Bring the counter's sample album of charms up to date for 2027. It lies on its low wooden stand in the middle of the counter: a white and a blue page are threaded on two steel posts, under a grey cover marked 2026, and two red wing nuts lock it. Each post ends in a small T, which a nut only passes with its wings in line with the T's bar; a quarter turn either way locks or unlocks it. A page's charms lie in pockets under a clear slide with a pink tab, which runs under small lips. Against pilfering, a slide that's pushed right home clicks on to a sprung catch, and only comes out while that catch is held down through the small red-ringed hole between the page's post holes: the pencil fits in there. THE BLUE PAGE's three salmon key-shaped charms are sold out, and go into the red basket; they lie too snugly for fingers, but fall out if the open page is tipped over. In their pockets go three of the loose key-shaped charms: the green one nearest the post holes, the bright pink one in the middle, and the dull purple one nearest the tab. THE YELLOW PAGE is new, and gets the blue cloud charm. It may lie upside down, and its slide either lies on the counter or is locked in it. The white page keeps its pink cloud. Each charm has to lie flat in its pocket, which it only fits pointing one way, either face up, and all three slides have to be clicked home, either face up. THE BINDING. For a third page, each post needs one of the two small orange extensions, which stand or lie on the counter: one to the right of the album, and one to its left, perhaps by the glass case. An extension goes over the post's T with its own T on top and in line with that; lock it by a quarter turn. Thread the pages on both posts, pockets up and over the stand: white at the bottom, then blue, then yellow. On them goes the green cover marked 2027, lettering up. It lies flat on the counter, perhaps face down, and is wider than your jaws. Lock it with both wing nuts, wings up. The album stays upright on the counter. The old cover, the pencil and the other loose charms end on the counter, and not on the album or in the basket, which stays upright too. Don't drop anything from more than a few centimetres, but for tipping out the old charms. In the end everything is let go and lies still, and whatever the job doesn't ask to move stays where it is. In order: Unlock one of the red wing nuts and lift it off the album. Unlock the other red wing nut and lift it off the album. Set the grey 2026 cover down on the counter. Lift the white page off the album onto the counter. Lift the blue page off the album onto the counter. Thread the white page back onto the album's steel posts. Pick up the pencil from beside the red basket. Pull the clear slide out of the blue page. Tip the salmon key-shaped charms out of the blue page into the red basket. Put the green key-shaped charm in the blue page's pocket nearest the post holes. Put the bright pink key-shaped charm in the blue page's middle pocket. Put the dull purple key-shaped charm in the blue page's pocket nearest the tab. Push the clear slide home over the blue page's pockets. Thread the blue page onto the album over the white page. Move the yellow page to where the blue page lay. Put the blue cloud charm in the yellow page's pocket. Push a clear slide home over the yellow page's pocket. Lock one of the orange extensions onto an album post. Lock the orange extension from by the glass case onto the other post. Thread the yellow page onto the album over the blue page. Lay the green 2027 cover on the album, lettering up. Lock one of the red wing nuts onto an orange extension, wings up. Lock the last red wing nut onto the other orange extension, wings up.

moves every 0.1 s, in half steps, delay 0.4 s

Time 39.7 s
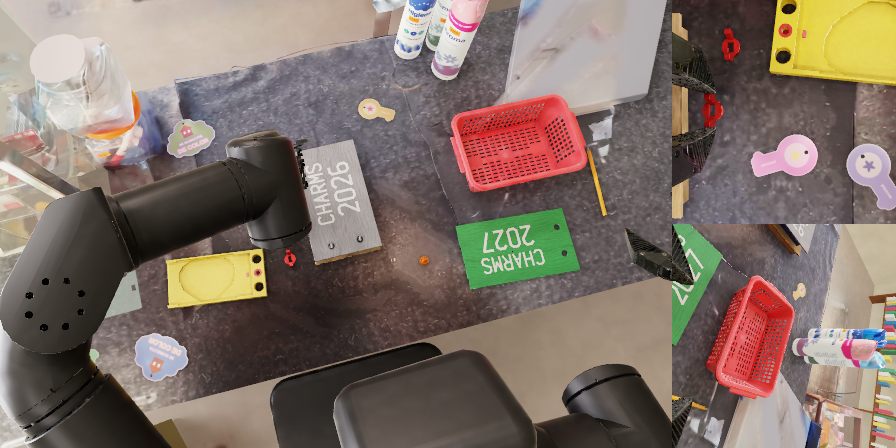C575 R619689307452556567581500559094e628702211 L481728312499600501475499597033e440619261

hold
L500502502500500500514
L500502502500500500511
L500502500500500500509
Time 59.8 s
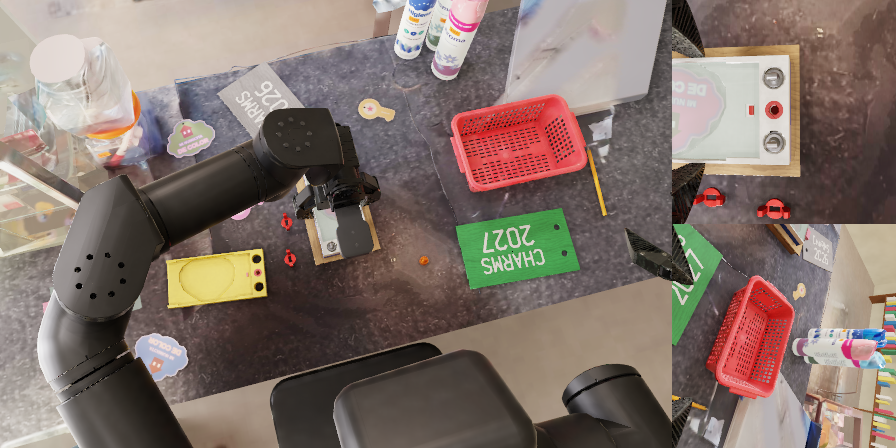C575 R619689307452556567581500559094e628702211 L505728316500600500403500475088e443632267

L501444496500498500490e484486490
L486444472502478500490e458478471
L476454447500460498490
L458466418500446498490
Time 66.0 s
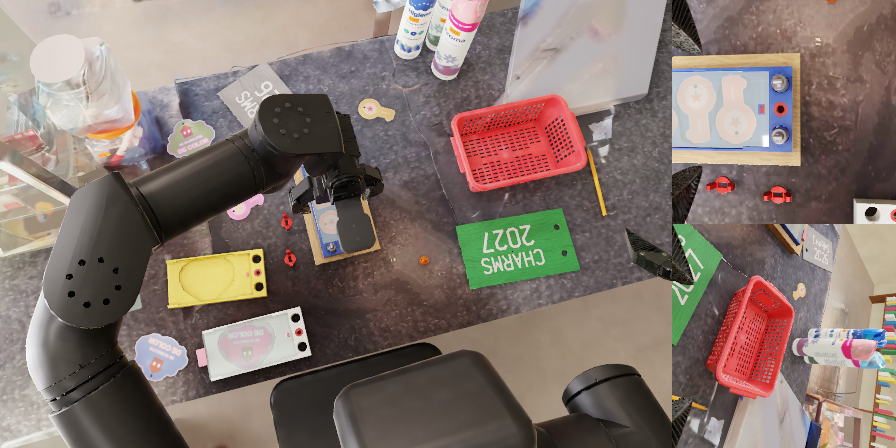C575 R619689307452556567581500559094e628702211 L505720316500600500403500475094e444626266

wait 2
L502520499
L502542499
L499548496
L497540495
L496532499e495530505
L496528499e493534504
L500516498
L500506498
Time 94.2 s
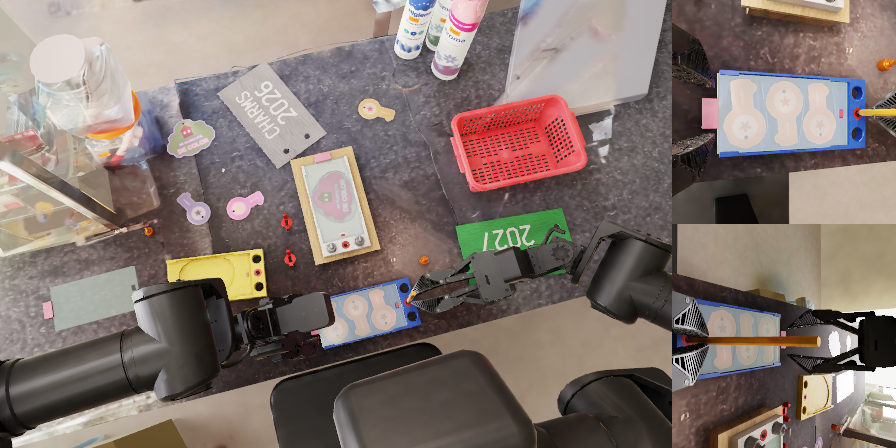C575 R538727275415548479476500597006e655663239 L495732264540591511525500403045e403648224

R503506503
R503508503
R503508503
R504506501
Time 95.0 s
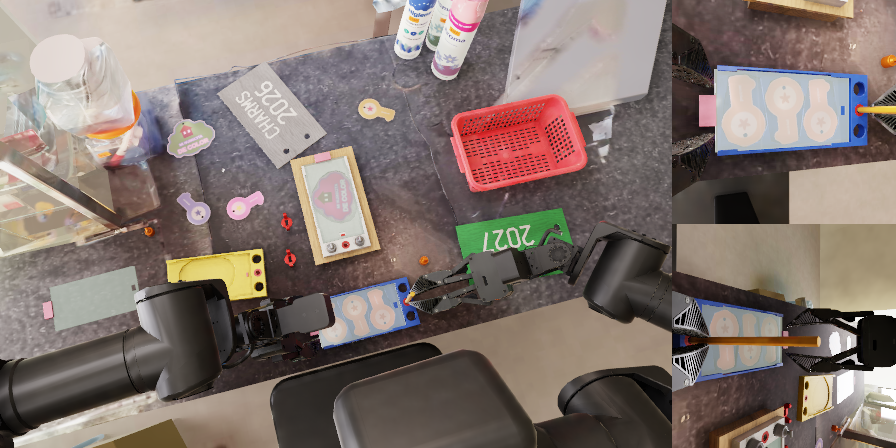C575 R537728275415548479476500597006e655663239 L495733264541591510525500403045e403649224

R504508501
R504506501
R504506501
R504508501 L500500500500500498470
R504506501 L500500500500500498470
R504506501 L497502497500500500478
R504508501 L499502496500502502486
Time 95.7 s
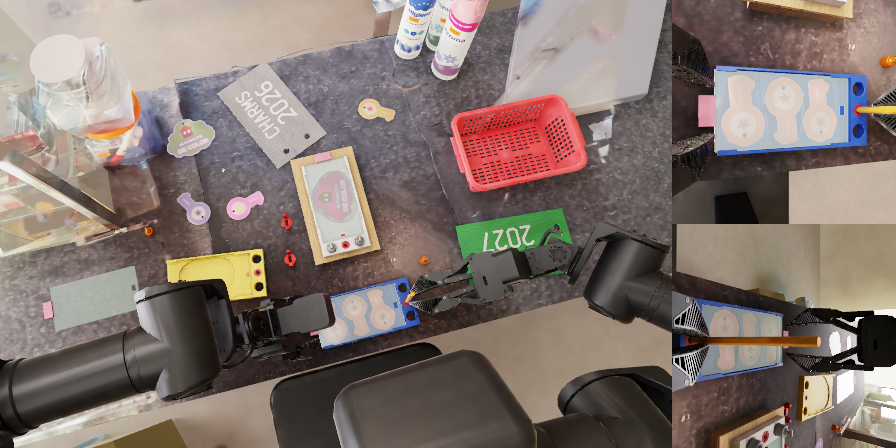C575 R537728275415548479476500597006e655663239 L495733264541591510525500403045e403649224

R504506501 L499502496500502502486
R504506501 L499504496500500500486
R504508501 L499502496
R504506501 L499502496
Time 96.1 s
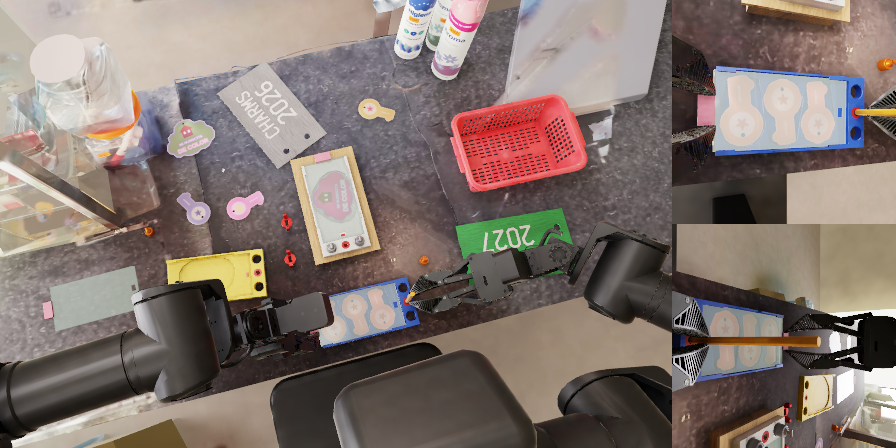C575 R537728275415548479476500597006e655663239 L495733264542590511525500403030e402649223

R504506501 L499504496
R504506501 L499504496
R504506501 L499502496
R504506501 L499502496
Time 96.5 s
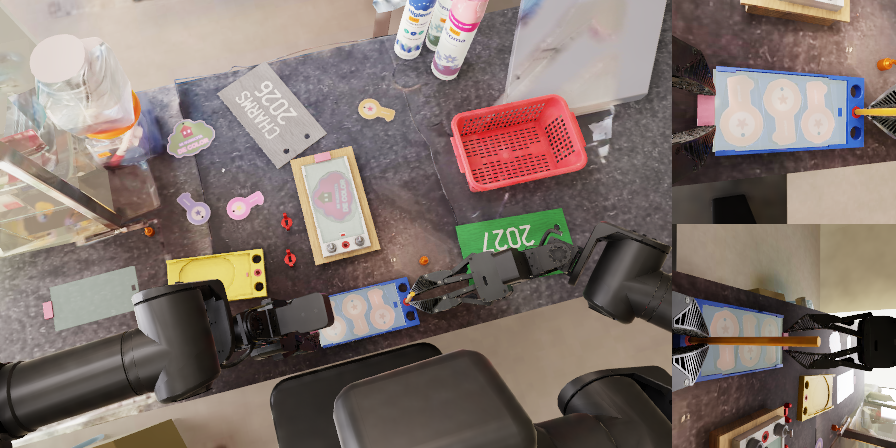C575 R537728275415548479476500597006e655663239 L495733264542590511525501403030e402649223

R504508501 L499502496
R504506501 L499502496
R504506501 L499502496
R504506501 L499502496
R504506501 L499502496
R504506501 L499502496
R504506501
R504506501
R504506501
R504506501
R504506501
R504506501
R504506501 L491500496
R504506501 L483500494
R504506501 L475498492
R504506501 L469498492
R504506501 L461498491
R504506501 L455496489
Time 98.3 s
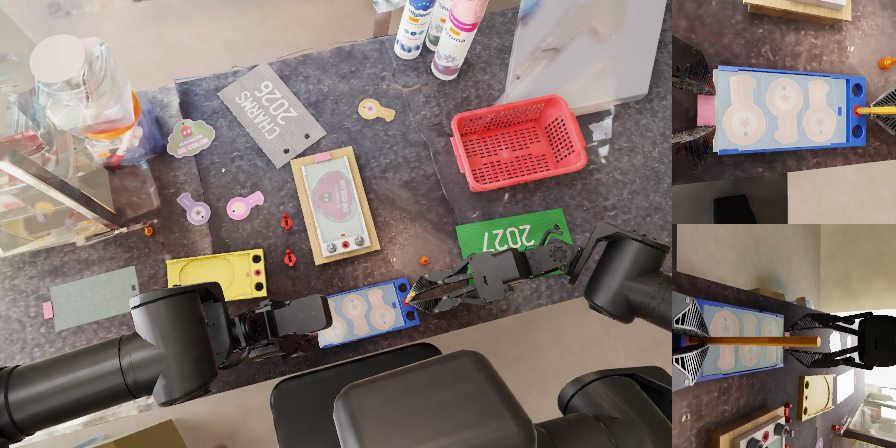C575 R537728275415548479476500597006e655663239 L494733264542590511525501403030e402649221

R504506501 L453496489
R504506501 L453496491
R504506501 L453496491
R503506503 L453496491
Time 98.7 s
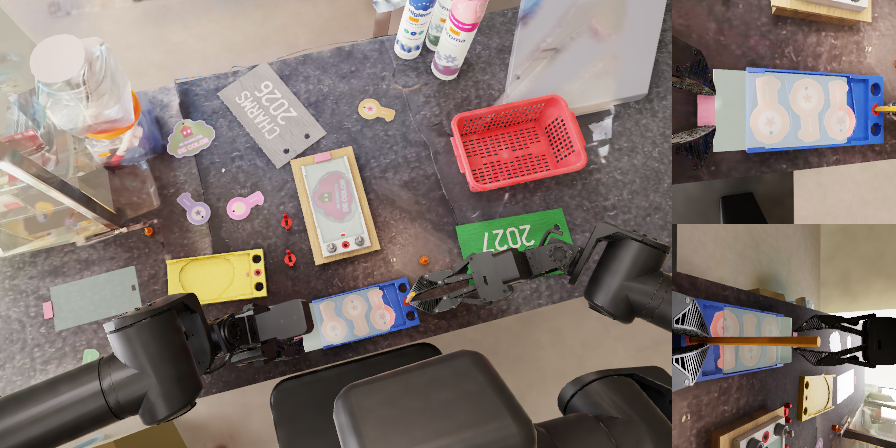C575 R537728275415548479476500597006e655663239 L487733262541591511524500403030e399648211

R501506502 L449496492
R504506501 L443496490
R504506501 L435500488
R504506501 L429500487
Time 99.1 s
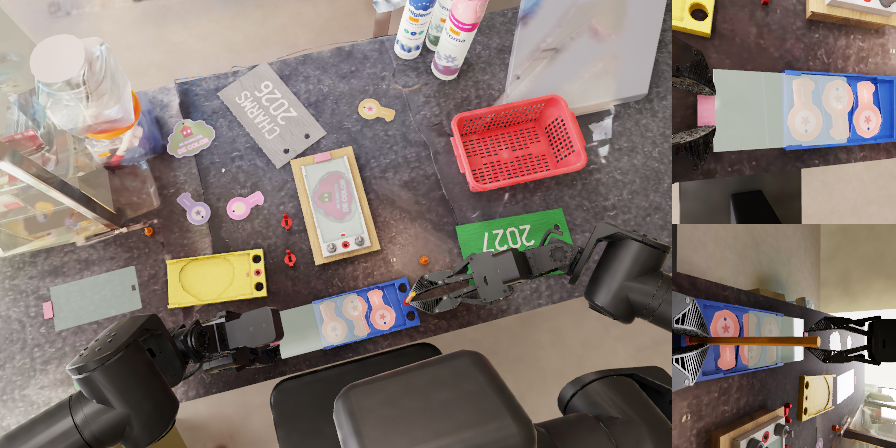C575 R537728275415548479476500597006e655663239 L476733259541591510524500403030e399648195

R503506503 L431500487
R503506503 L434500490
R503506503 L453508497500500502490
R504506501 L468516503
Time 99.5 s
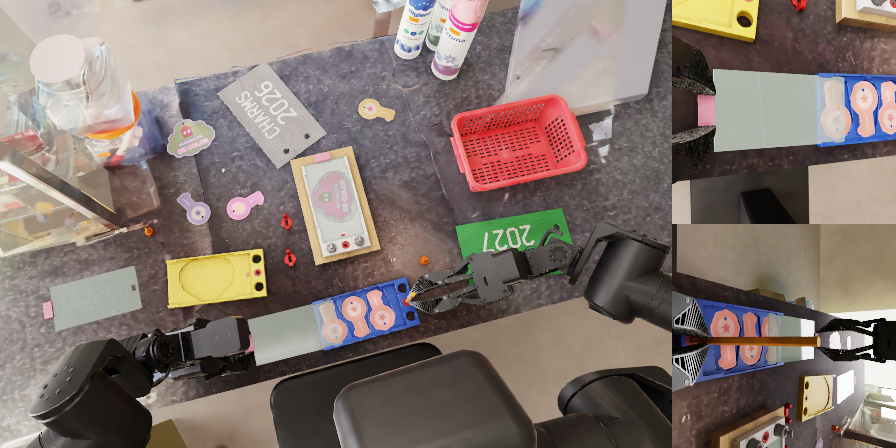C575 R537728275415548479476500597006e655663239 L465732256542590510524500403030e401648179

R504506501 L487510503
R504506501 L493504502
R504506501 L493502502
R501506502 L493502502
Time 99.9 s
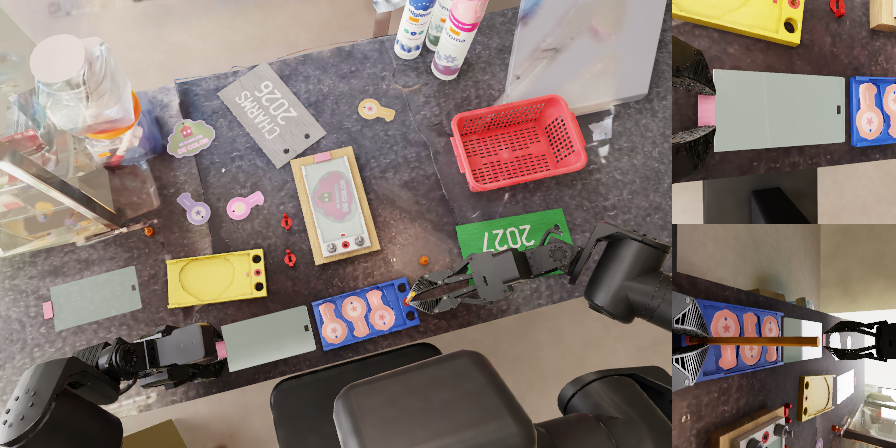C575 R537728275415548479475500597006e655663239 L455733253541591510524500403030e404648170

R501506502 L493502502
R504506501 L493502502
R504506501 L493502502
R504506501 L493502502
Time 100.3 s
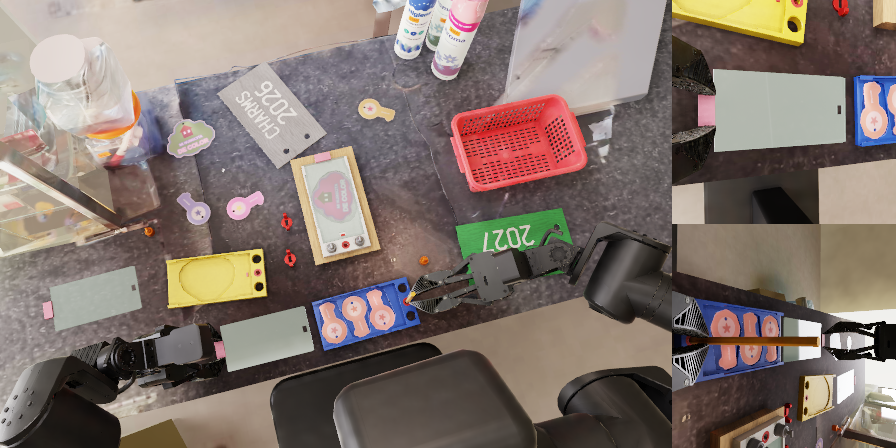C575 R537728275415548479476500597006e655663239 L454734253541590510523500403030e404647170

R504506501 L493502502
R504506501 L493502502
R504506501 L493502502
R504506501 L493502502
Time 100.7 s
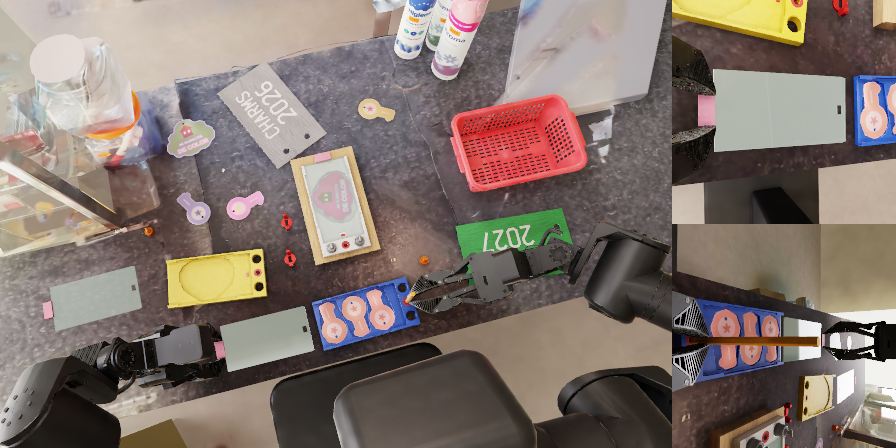C575 R537728275415548479476500597006e655663240 L454734253541590510523500403030e404647170

R502506500 L493502502
R502506500 L493502502500498502515
R504506501 L493502502500498502515
R504506501 L497500503500500500512
R504506501 L499498506502500500505
R504506501 L497498505
R502506500 L497498503
R502506500 L497498503
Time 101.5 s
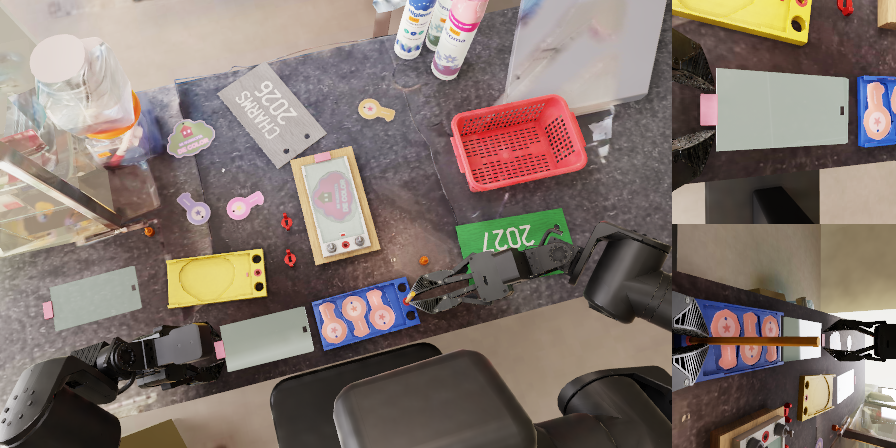C575 R537728275415548479476500597006e655663240 L454734253541591509524499403040e404647170

R504506501 L497498503
R504506501 L497498503
R504506501 L499498504
R504506501 L499498506
R504506501 L499498506
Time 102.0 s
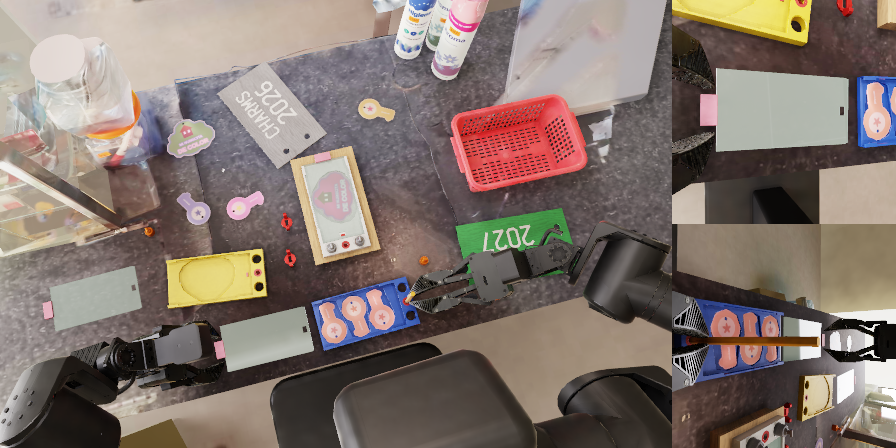C575 R537728275415548479476499597006e655663240 L454734253541591509524499403043e404647170

R504506501 L497498505
R504506501 L497498505
R502506500 L497498505
R502506500 L497498505
R504506501 L497498505
R504506501 L497500503
R504506501
R504506501
R504506501
R504490501 L500476502
R504474501 L500454502
R502454499 L517448508503502495540
R502442499 L532454512504500491540
R530452505 L566470518504500483540
R554466513 L594480527508502475525
